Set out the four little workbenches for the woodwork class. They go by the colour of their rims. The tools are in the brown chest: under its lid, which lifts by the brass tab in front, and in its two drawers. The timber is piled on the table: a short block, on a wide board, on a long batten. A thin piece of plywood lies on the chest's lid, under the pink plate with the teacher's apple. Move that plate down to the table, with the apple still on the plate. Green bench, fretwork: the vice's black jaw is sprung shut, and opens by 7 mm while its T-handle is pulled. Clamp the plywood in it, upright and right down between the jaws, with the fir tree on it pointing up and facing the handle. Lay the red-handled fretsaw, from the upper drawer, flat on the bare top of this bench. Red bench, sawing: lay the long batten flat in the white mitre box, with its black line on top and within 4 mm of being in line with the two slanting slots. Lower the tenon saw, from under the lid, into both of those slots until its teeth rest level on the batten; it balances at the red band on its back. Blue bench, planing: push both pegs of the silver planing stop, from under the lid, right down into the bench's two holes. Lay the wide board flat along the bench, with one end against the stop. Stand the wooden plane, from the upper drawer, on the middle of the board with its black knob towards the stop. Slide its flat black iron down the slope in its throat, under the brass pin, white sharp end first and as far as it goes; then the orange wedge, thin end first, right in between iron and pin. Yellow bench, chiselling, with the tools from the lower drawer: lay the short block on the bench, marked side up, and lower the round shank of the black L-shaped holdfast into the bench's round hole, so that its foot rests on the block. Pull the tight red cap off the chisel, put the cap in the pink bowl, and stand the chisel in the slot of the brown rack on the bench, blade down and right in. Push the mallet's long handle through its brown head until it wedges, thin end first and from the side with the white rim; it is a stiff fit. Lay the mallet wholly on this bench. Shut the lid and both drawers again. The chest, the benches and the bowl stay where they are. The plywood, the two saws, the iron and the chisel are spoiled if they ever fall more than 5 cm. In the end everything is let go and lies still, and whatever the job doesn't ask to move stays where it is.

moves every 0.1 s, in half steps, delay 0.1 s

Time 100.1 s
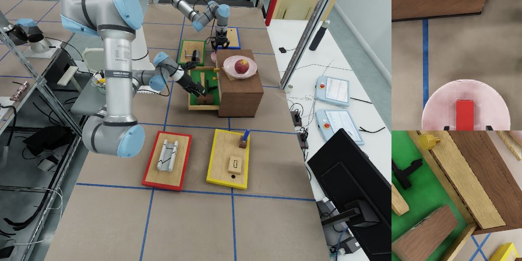C555 R506711460569572492556440443062 L539733594500600500400500506046

R468534538568558500500
R468532536566556501500
R470532534562554501500
R472530534558552501500
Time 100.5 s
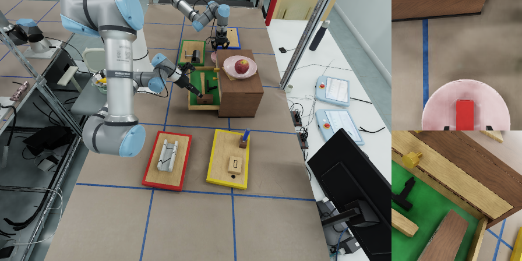C555 R502715464568573496538460417062 L539733594500600500400500506046

R472528530554548503500
R473524527550546503500
R475522525546540504500
R479520523540536502500
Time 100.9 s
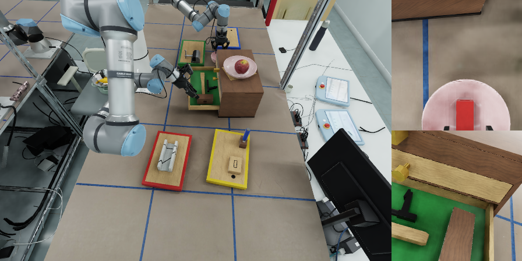C555 R499718468567574499519482404062 L539733594500600500400500506046

R483516519534530502500
R487514515526524503500
R491510511518516501500
R494506506512510501500
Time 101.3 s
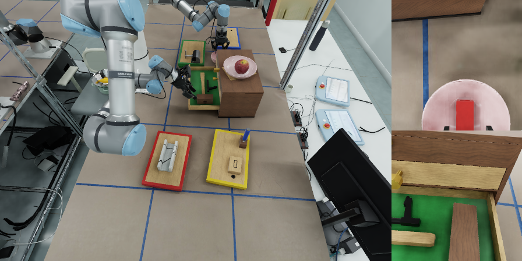C555 R496720470566575502506496400062 L539733594500600500400500506046

R496504504506506502500
R498504502
hold
hold
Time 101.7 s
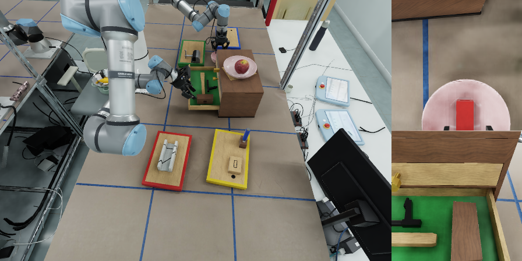C555 R496720470566575502503500400062 L539733594500600500400500506046

hold
hold
hold
hold
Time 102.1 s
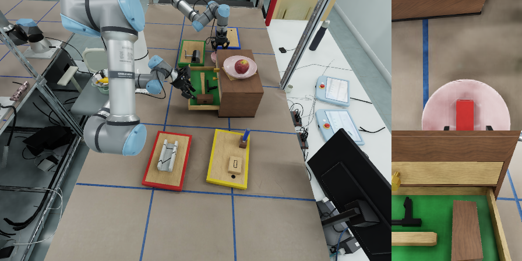C555 R496721471566575502503500400062 L539733594500600500400500506046

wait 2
R508506500
R516512499
R516512501
R518516501
R518518501
R520518501
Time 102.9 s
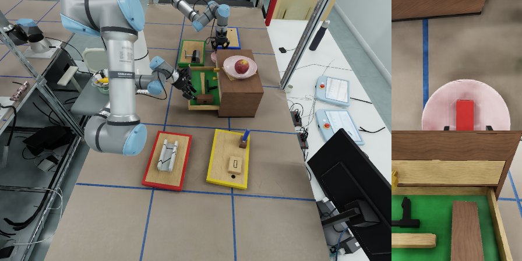C555 R497723471566575502503500400062 L539733594500600500400500506046

R518518501
R516514501
R514514501
R512514501
